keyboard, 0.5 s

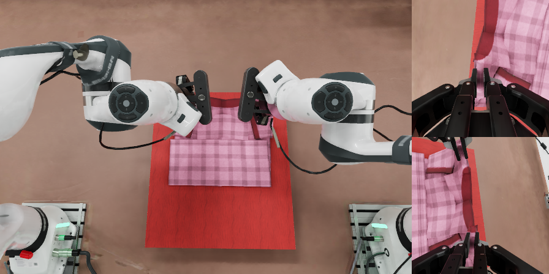R 118 809 386, -28 86 43, 15 -41 90, 11. L -45 813 387, 30 85 42, 11 41 -91, 11. Camera 1033, -2 95 32, 100 2 0

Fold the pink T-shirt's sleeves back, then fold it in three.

R> r20 s57 i11 q1 x11 L> a1 r20 s57 i11 e1 l1 x11
